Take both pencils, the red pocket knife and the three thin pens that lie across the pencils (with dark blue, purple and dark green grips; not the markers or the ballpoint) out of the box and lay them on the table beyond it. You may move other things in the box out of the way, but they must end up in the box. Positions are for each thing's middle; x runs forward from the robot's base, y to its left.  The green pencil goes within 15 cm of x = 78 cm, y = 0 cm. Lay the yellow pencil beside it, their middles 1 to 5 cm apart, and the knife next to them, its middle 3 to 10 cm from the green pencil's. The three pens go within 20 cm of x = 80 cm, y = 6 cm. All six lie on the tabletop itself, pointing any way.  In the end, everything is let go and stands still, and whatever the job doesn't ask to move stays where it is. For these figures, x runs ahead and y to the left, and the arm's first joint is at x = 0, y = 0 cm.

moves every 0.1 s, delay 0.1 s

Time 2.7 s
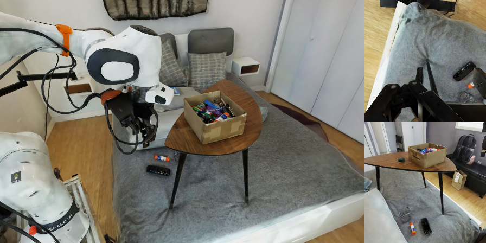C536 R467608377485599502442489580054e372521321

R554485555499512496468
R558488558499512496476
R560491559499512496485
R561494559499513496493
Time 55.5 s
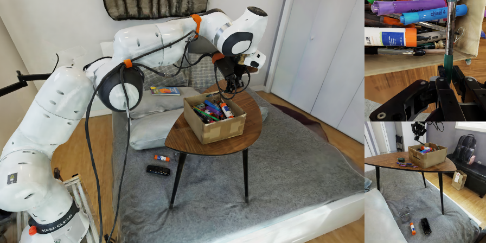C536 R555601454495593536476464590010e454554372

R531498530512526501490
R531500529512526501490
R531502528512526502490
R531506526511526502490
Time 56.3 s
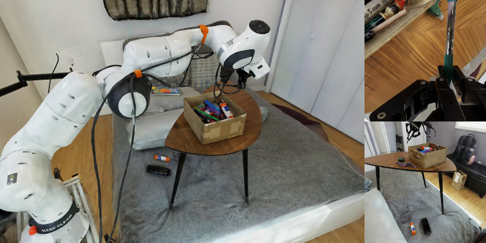C536 R571604466511583554526445580010e457561375

R524539519500528502490
R517530515499521500490
R514532513497519500490
R513532510496519499490
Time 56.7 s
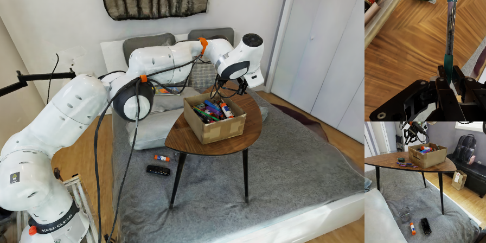C536 R576615470519584551546446571010e458566378

R512528507496517499490
R509529506495514497490
R507527505495511497490
R505524504495510497490
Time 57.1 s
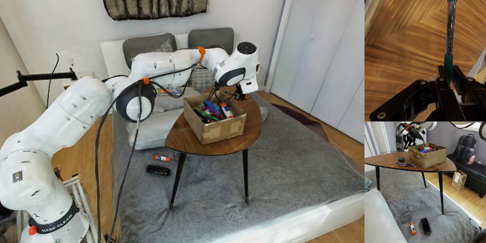C536 R578625471523585547557449565010e457570381

R504520503496509496490
R503515502496507496490
R502512501496505496490
R502511500496503496490
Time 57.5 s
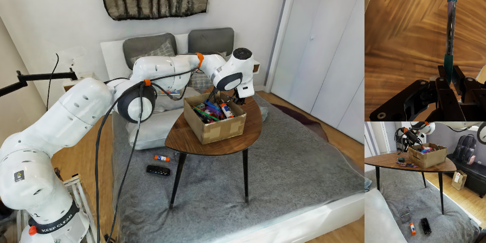C536 R578630472526586544561450562010e457572383

R502510499497502496490
R502511499497502496490
R501511500497502496490
R501510501497501496490
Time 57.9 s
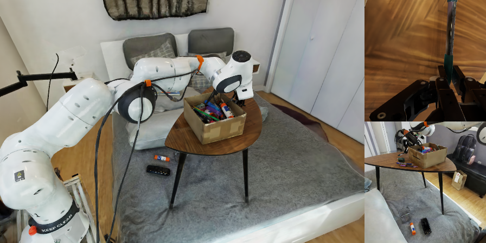C536 R579633471526586544562450561010e457573383

R500506502497501496490
R500503502497501496490
R500501502497501496490
R500501502497501496490
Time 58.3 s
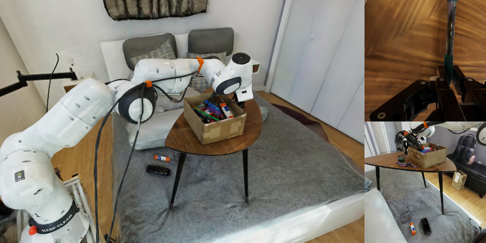C536 R579634471526586543562451561010e457573384

R501501501497501496490
R500501501498501497490
hold
R499500498
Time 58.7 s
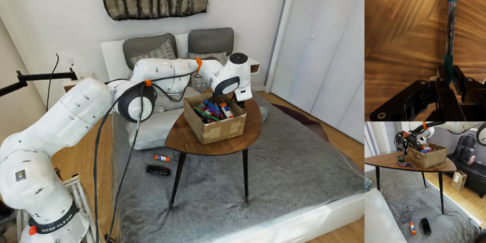C536 R579635472529586542560450562010e457573384

R499499497
R499498497
R498497498
R498497499
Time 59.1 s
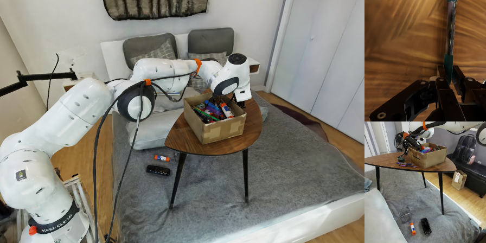C536 R579635471530586541560450562010e456573385

R498498500
hold
R498501501
R498501501
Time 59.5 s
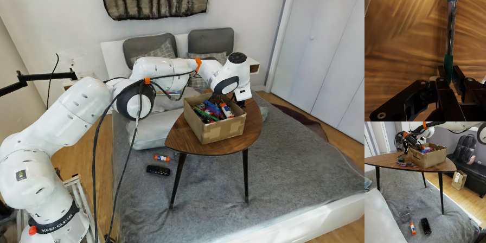C536 R579634471530586541561450562010e456572384

R499501501
hold
hold
hold
R500499501500500500514
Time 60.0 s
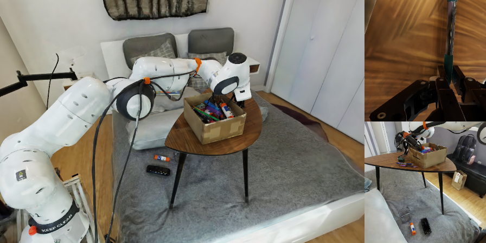C536 R579635471529586541561450562010e456572384

R500499501500500500508
R500499500500500500508
hold
hold
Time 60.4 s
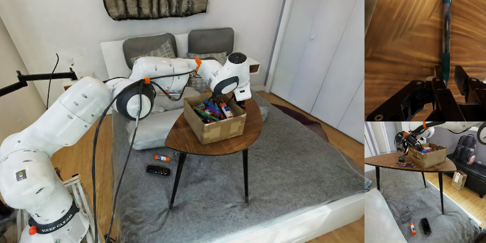C536 R579634471529586541561450562017e456571384

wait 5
R500492500
R500483500
R501465494499499501500
R501451488499497502500
R496442478497496503500
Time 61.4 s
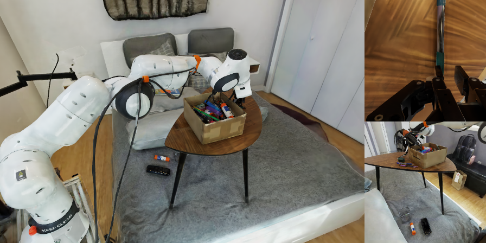C536 R578628471529587541560450563017e455568383

R490439469496496504500
R477444461495496505500
R465450455495496505500
R452462449494495504500
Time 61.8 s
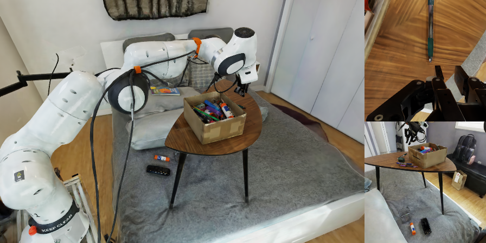C536 R575609462525589539561455565017e452558378

R442471444494495504500
R433483441494495504500
R428491439495496503500
R426503438496496502500
